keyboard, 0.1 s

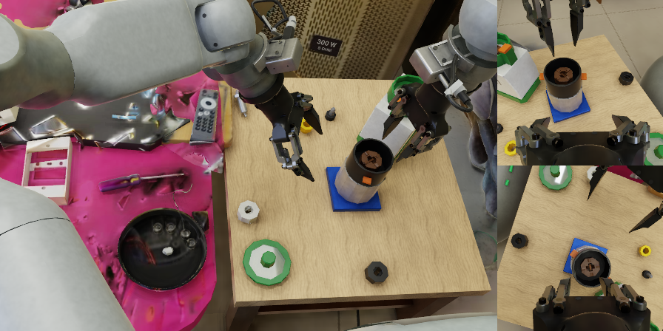R 331 699 478, -8 100 2, -42 -5 91, 44. L 214 743 478, 62 77 -13, -22 0 -98, 93. Camera 869, 12 85 51, 99 -14 0

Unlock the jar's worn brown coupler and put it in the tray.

R> a3 f2 w2 q1 l1 x1
